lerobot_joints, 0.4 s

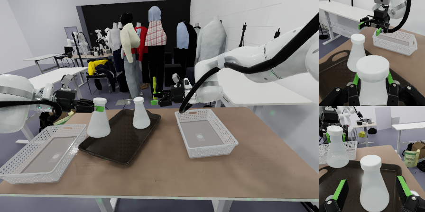R joints -10 39 37 -94 82 127 -127, 655 32 171, 6 99 -11, 100 -6 -1, 89. L joints -29 -9 34 -139 -82 119 120, 531 256 196, 34 -87 -36, -89 -42 16, 49. Camera -15 -41 496, 88 5 -48, 3 -100 -5
{"right_j1.pos": -9.9, "right_j2.pos": 39.1, "right_j3.pos": 37.0, "right_j4.pos": -94.2, "right_j5.pos": 81.7, "right_j6.pos": 126.6, "right_j7.pos": -126.9, "right_grip.pos": 100, "left_j1.pos": -28.8, "left_j2.pos": -8.6, "left_j3.pos": 33.6, "left_j4.pos": -138.9, "left_j5.pos": -82.2, "left_j6.pos": 119.3, "left_j7.pos": 120.4, "left_grip.pos": 55}

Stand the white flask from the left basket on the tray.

{"right_j1.pos": -9.9, "right_j2.pos": 39.1, "right_j3.pos": 37.0, "right_j4.pos": -94.2, "right_j5.pos": 81.7, "right_j6.pos": 126.6, "right_j7.pos": -126.9, "right_grip.pos": 100, "left_j1.pos": -28.0, "left_j2.pos": 4.8, "left_j3.pos": 36.6, "left_j4.pos": -135.3, "left_j5.pos": -92.4, "left_j6.pos": 102.0, "left_j7.pos": 137.6, "left_grip.pos": 11}
